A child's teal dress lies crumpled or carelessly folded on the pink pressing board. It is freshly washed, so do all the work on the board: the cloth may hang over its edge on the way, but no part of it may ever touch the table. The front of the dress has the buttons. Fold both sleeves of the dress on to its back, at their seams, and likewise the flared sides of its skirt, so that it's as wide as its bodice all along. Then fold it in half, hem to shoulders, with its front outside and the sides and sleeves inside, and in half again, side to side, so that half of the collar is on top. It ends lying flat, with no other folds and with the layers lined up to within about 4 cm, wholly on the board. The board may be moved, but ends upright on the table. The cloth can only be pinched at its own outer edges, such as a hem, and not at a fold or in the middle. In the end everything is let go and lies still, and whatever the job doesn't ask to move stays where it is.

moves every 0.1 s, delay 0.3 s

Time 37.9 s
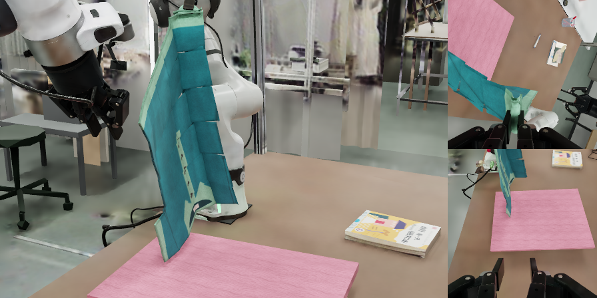C517 R455569495522583551592500461038e327547470 L484527587489576435507436424012e474534733

hold
hold
hold
hold
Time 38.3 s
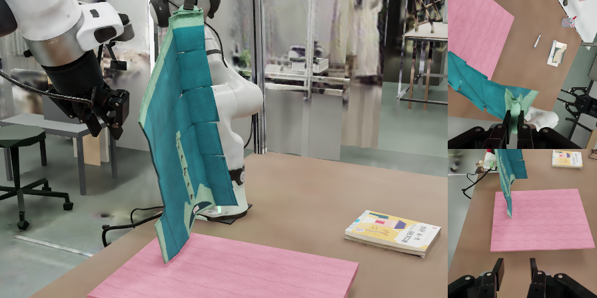C517 R455569495522583551592500461038e327547470 L484527587489576436507436424012e474534733

hold
hold
hold
hold
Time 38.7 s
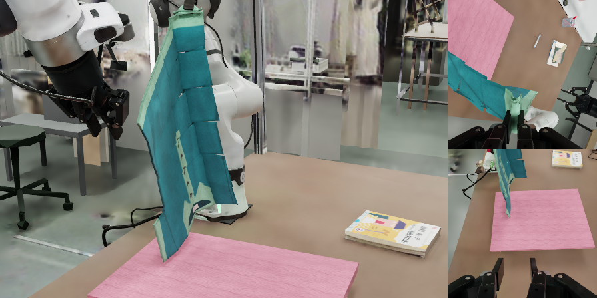C517 R455569495522583551592500461038e327547470 L484527587489576436507436424012e474534733

hold
hold
hold
hold
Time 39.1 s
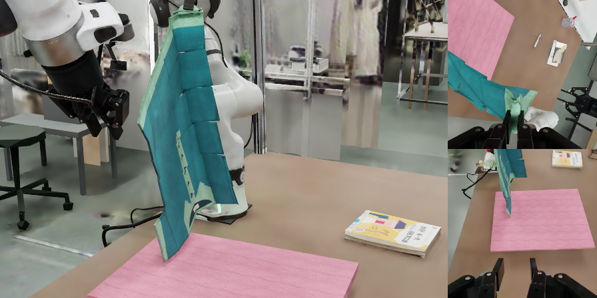C517 R455569495522583551592500461038e327547470 L484527587489576436507436424012e474534733

hold
hold
hold
hold
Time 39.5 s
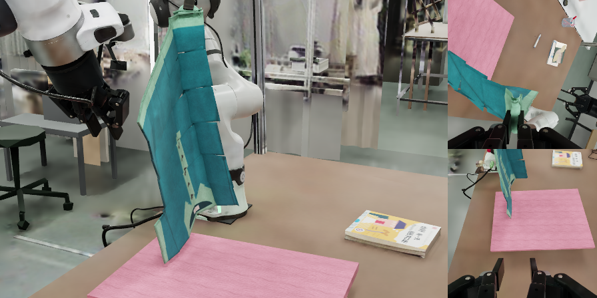C517 R455569495522583551592500461038e327547470 L484527587489576436507436424012e474534733

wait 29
R504484511495495501518
R509467522489490502518
R512462534485487504517
R517464542483486506500
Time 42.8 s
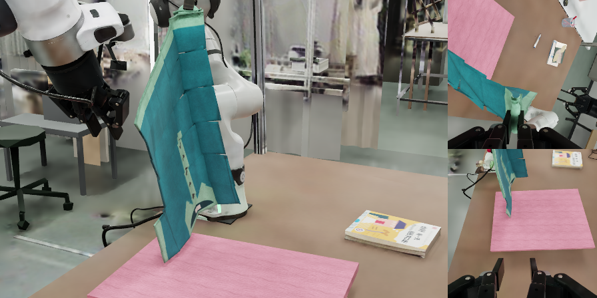C517 R455569495522583551592500461039e328546470 L484527587489576436508436424012e474534733

R520475538484489507500
R522488539485490508500
R520497539486491508500
R517501539487492508500
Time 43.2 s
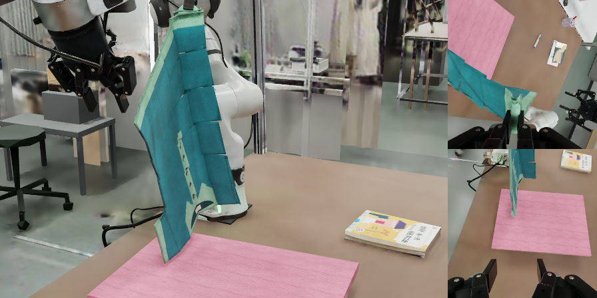C517 R455560504518588544596494472056e333542469 L484527587489576436508436424012e474534733

R513500529490494507500
R511501525492496506500
R509501521493497505500
R508502520493497505500
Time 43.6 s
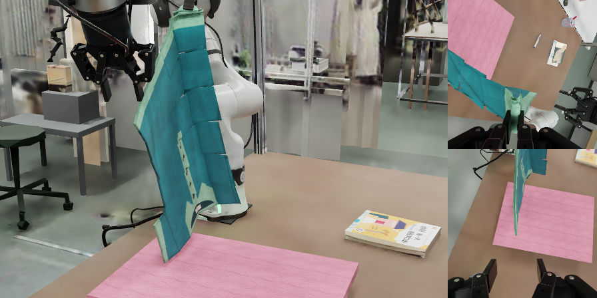C517 R460559516511593535598495482056e343535470 L484527587489576436508436424012e474534733

R507503520493498504500
R507502518494498504500
R507502515495499504500
R508501513495499504500
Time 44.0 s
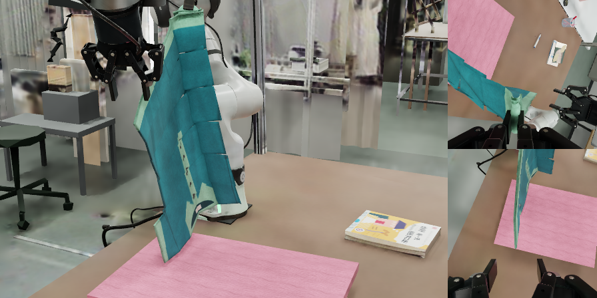C517 R461561522507595532599497487056e348532471 L484527587489576436508436424012e474534733

R508501513495499503500
R508501513495499503500
R508501513495499503500
R507500511496500503500
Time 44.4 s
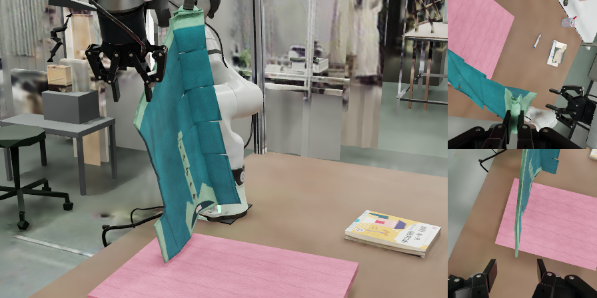C517 R462562525505595530599498489056e350531472 L484527587489576436508436424012e474534733

R507499508496500503500
R507498506497501502500
R506498505497501502500
R505498505497501502500
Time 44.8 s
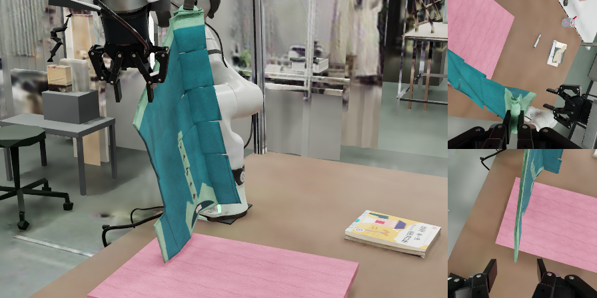C517 R462563527504596528600498491056e352530472 L484527587489576436508436424012e474534733

R505498505497501502500
R505498505497501502500
R503499504
R502500502
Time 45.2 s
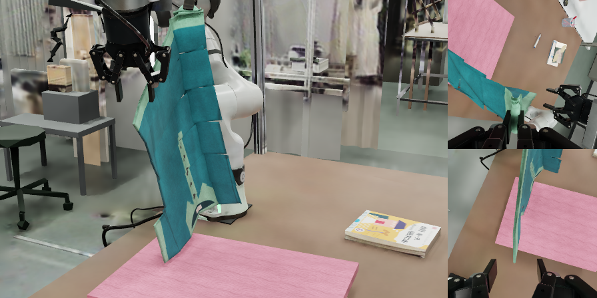C517 R463562528504596527600498490056e353530472 L484527587489576436508436424012e474534733

hold
R499500498
R498499498
R497499498
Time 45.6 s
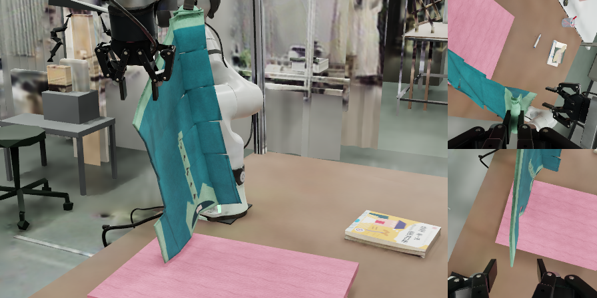C517 R464562529503597525599500490056e356528472 L484527587489576436508436424012e474534733

R498500498
R498500498
R498500498
R498500498
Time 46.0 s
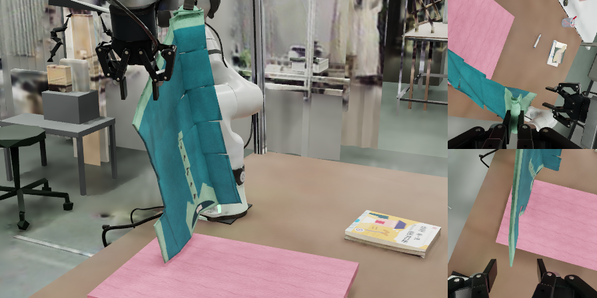C517 R464562529502597525599500490056e357528472 L484527587489576436507436424012e474534733

R498500498
R498500498
R498500498
R498501498
R499501499
R499502499
R500503499
R500503499
R500503499
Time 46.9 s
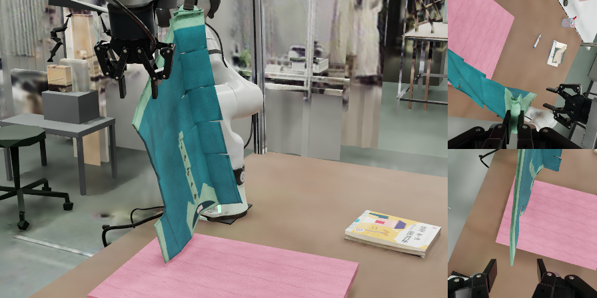C517 R464561529503597525599500490056e356528472 L484527587489576436507436424012e474534733

hold
hold
hold
hold
hold
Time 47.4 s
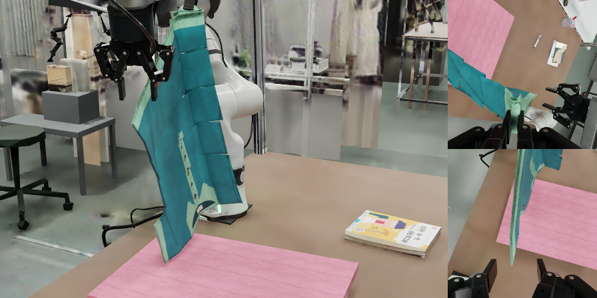C517 R463562529502597525599500490056e356529472 L484527587489576436507436424012e474534733

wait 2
R498505503500502500500
R494509505500505500500
R492514508500506500500
R491517511500507500500
R493519514500505500500
R495518515500503500500
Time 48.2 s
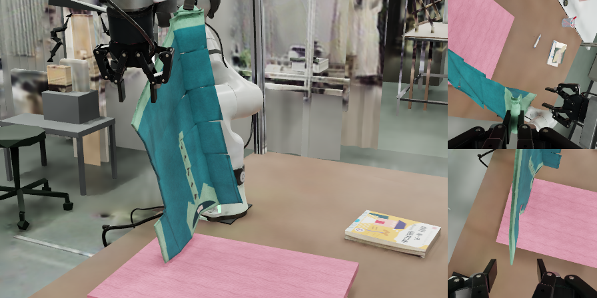C517 R463563528503597525599500487056e355529472 L484527587489576436507436424012e474534733

R497515515
R498509512
R498506512
R498505512
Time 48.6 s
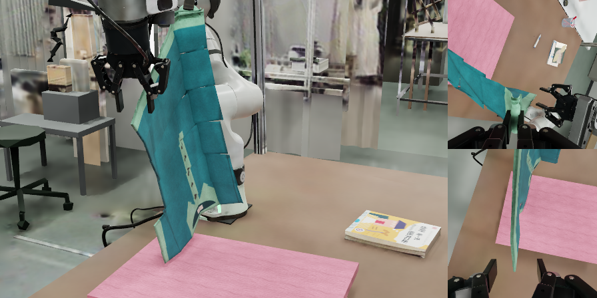C517 R462569530504597523599500483056e352530472 L484527587489576436507436424012e474534733

R498506513
R498507515
R498507515503501501500
R498505514503501501500
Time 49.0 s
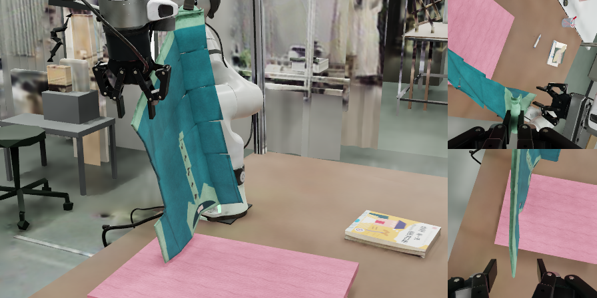C517 R462572531505597522598499482056e352530473 L484527587489576436507436424012e474534733

R497503513
R497500511
R497499511
R497498511
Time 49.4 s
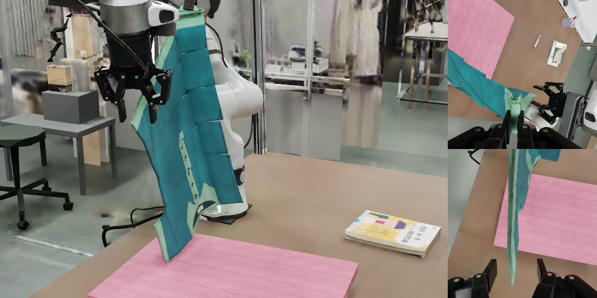C517 R463574532505597522598499482056e352530473 L484527587489576436507436424012e474534733

R497498511502500501460
R497499509502500501460
R499499506501500500460
R500499503501500500462
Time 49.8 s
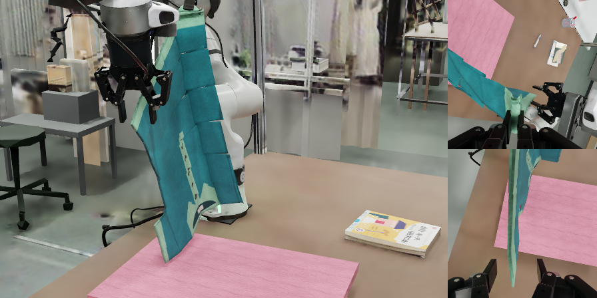C517 R462574533505597523598500482055e352530473 L484527587489576436507436424012e474534733

R501499500500500500478
R500499499500500500487
R500499499500500500487
R500499499500500500487
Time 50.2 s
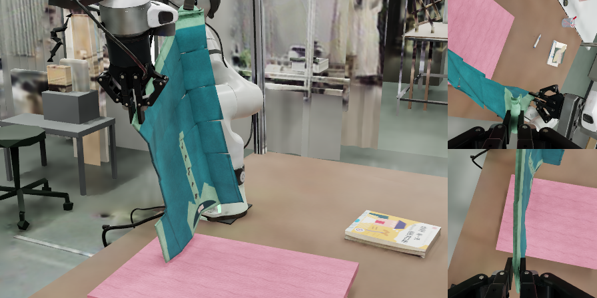C517 R462574535504597524598500482013e352530473 L484527587489576436507436424012e474534733

hold
hold
hold
hold
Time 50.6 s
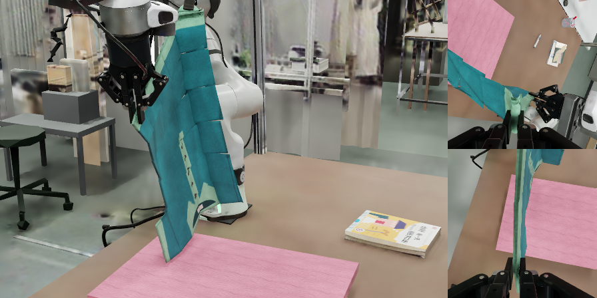C517 R462574535504597524598500482013e352530473 L484527587489576436507436424012e474534734

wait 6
R496491502495504505490 L500501508499500504490
R493482503490508510490 L499503517498499507490
R491474505485512514490 L499505525498498509490
R496471507482513516490 L497508531497497511490
R502471508480514517490 L494510535497496512490
R507472509480515517490 L493511537497496512490
R509472509482517515490 L492512536500495511490
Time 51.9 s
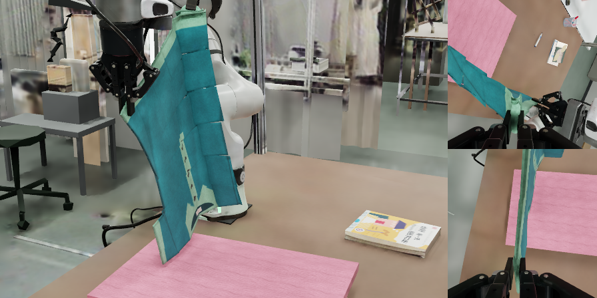C517 R456569536498598517596506473013e355529475 L486528589487575435511436424012e475534736

R509472510484518514490 L491512535502494510490
R506474510486520511490 L488511532506494508490
R504475510488522509490 L486510529509494507490
R502480510490524507490 L486508524512495506490
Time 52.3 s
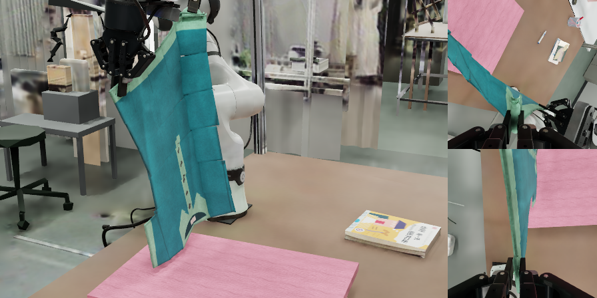C517 R452561539485599502588514455013e368526480 L486530597483573434521437425012e473538743

R500485510491524506490 L488505519513494504490
R498491510493525506490 L489501514514494501490
R496494511495525506490 L490499509516494499490
R494497512496526506490 L490498505517494499490
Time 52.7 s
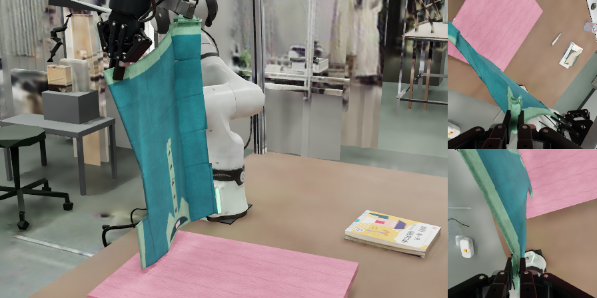C517 R450554542476597496573515433013e380524482 L482534604481578440529446421012e472540745

R493498512496526506490 L491497501517495499490
R493498512496526505490 L492497500517495499490
R492498511496527505490 L492496501517495499490
R492499511496527504490 L491496502518495499490
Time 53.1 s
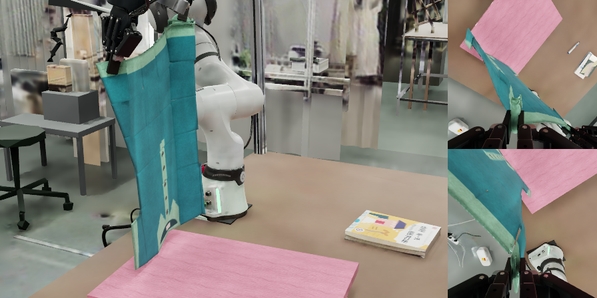C517 R447552545472596498552514416013e382524483 L479535608484585450535458416012e471539741

R491499510497527503490 L490496503517495499490
R491500510497527502490 L490496503517496499490
R491502510497528501490 L490496503517496498490
R492504510496528501490 L491496504517496498490
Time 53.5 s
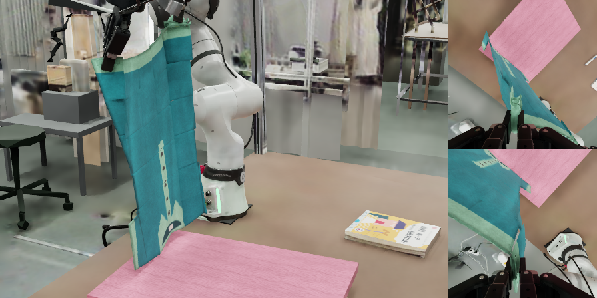C517 R445551549467594503526512404013e381524483 L476535609487592464540471413012e473534733

R492506510497528500490 L490495504517495498490
R493506511497529500490 L490495504515495499490
R494506511498529500490 L490494504513495500490
R495506511499529501490 L490494505510495501490
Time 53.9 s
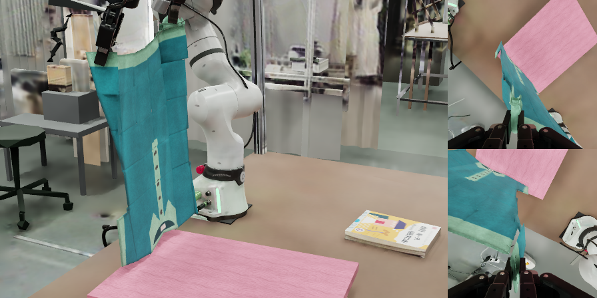C517 R441549553467594509499510400013e378524484 L473536610490597478544484412012e476530724

R495506510500529501490 L490494506507495501490
R496506510500529501490 L490495507506495501490
R496505510500529501490 L489496508505495501490
R496505509501529501490 L487497508506495501490
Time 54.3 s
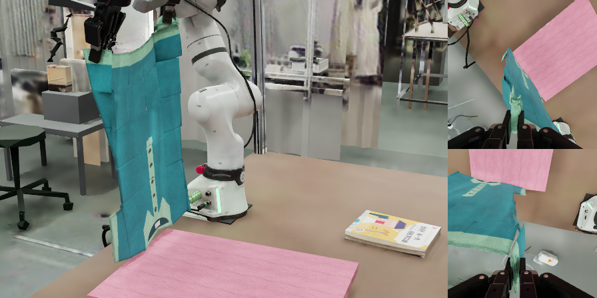C517 R438548557469594517471507405013e372525484 L470536610491599488550494413012e480528717

R496504508501530500490 L486497508506495502490
R496504506501530500490 L484496506506495502490
R495504504501530500490 L483496504505495503490
R494504500502530500490 L480495501505495503490
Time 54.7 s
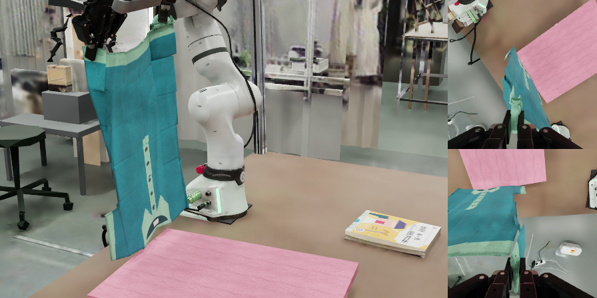C517 R436548561472593525446506416013e364527486 L467535611491599491555497417012e480527715

R493504497502530500490 L478495499504495503490
R492503493502530500490 L475494497504496503490
R491503491502530500490 L474494495504496503490
R490503490503530500490 L473493493503496502490
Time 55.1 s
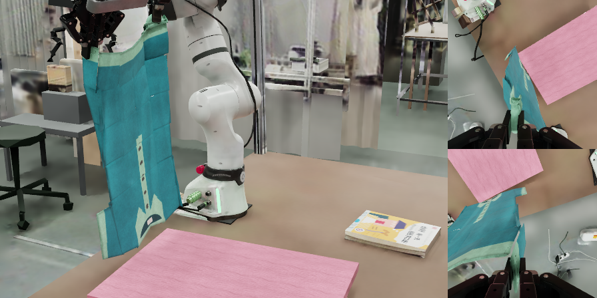C517 R434547564479593531424505435013e355531488 L463535611491599492561499421012e480527713

R489503488503530500490 L473493491503496502490
R489504487503528499490 L475493490503496502490
R491504487503526499490 L479493490502497501490
R493503488503522499490 L484493491502497501490
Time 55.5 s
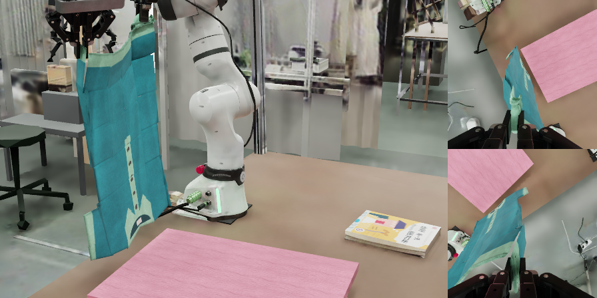C517 R430547563487592536409503459013e345536491 L456534609491599493565501424012e481526709

R497503490503515499490 L490493494
R499503491503513499490 L492494495
R501502492503512500490 L493494496
R500501492503512500490 L492495496501499500490e497502486
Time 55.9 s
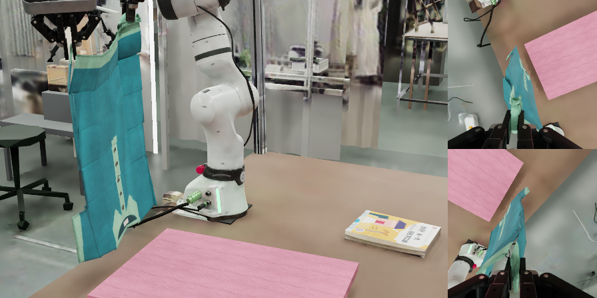C517 R426547561496592539402503481013e336543493 L449534606491599494569502428012e482526704

R499500492503511500490 L491496497e494503487
R498500492503511500490 L492496497
R498500492503511500490 L491497499502499500490
R499501493503508500490 L493498502
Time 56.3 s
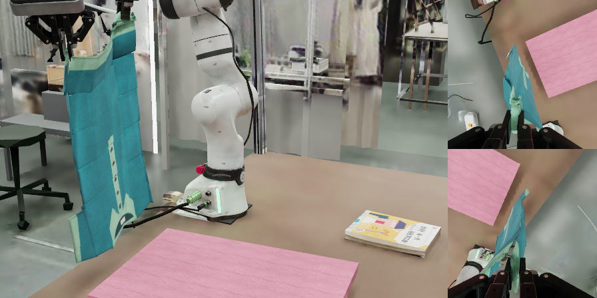C517 R425548559499592539400503491013e332547494 L447533603491599494570502429012e484526700

R500501494503506499490 L496498504e496502494
R501501494503504499490 L500498505e496501496
R502501495503503500490 L501498506
R502500495503503500490 L499499507503501501490
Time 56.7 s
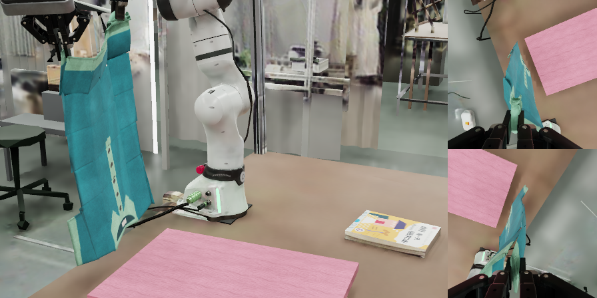C517 R424548558502592539400503499013e330549495 L444532601492599493571501430012e483526698

R503500496503502500490 L497500507503502501490
R502500496 L496501505502502501490
R502500498 L497501503
L499501501
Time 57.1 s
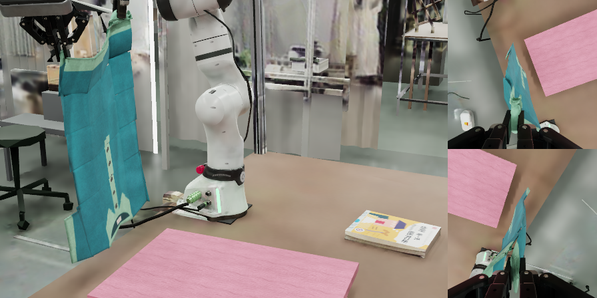C517 R424548558503591540400503500013e329550495 L445532602492599493572501431012e482526697

hold
hold
hold
hold
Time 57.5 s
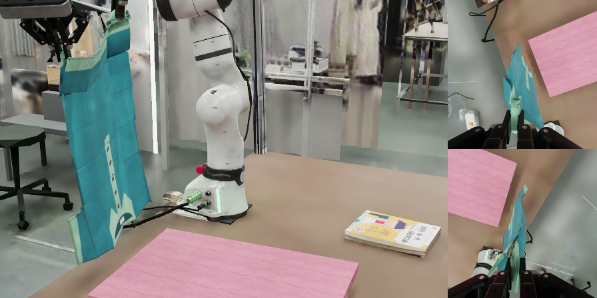C517 R424548557504591542400503502013e329551495 L444532603490599495571504430012e482527696

hold
hold
hold
hold
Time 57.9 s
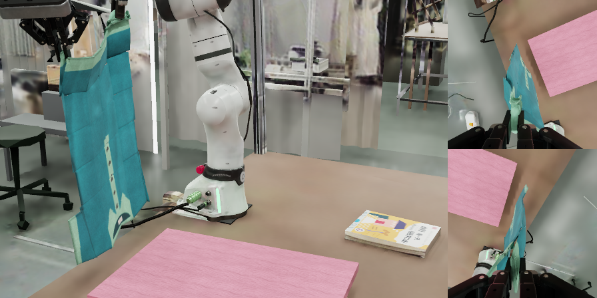C517 R424548557504591542400503502013e328551495 L444532603491599495571503429012e482527697

hold
hold
hold
hold
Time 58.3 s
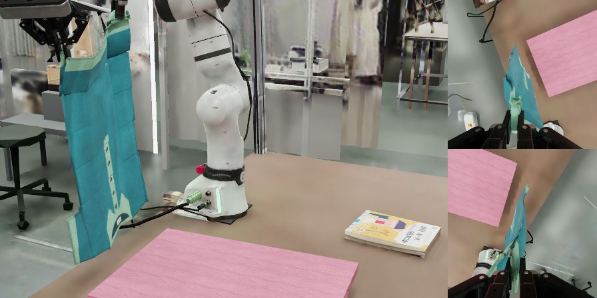C517 R424548557504591542400503502013e328551495 L444532603491599495571502429012e481527697

hold
hold
hold
hold
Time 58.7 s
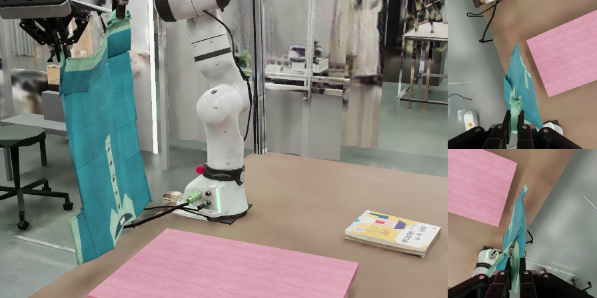C517 R424548557504591542400504502013e328551495 L445532603491599495571502429012e481527697

hold
hold
hold
hold
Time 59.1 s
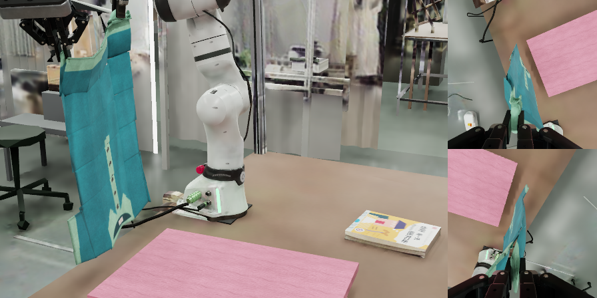C517 R424548557504591542400504502013e328551495 L445532603491599495571502429012e481527697

hold
hold
hold
hold
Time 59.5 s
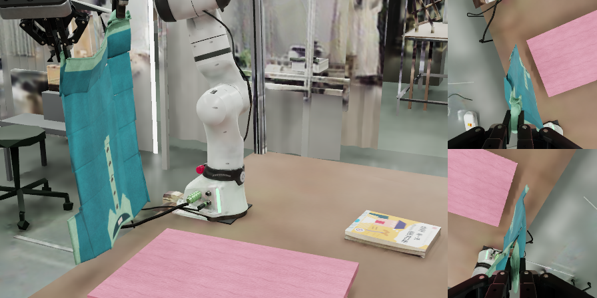C517 R424548557504591542400504501013e328551495 L445532603491599495571503429012e481527697

hold
hold
hold
hold
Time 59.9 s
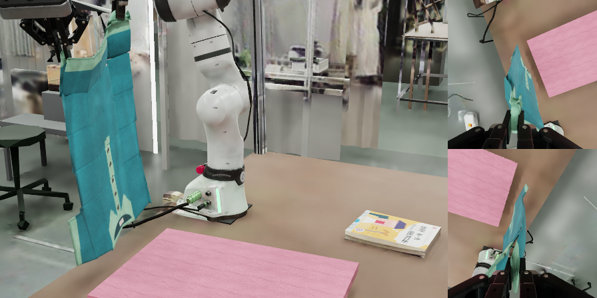C517 R424548557504591542400504502013e328551495 L445532603491599495571503429012e481527697

hold
hold
hold
hold
hold
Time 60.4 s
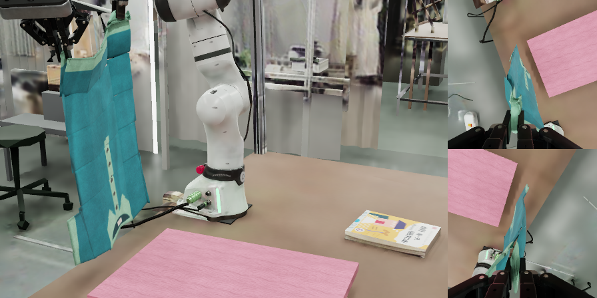C517 R424548557504591542400503501013e329551495 L445532603491599495571503429012e481527697

hold
hold
hold
hold
hold
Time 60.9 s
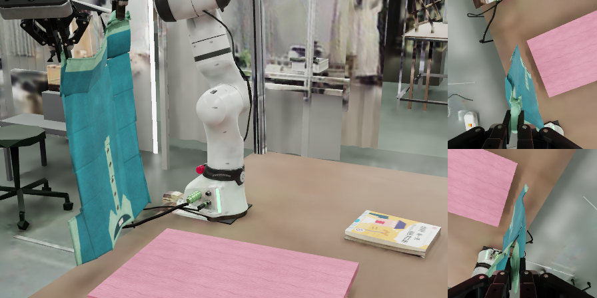C517 R424548557504591542400503501013e329551495 L445532603491599495571503429012e481527697

hold
hold
hold
hold
hold
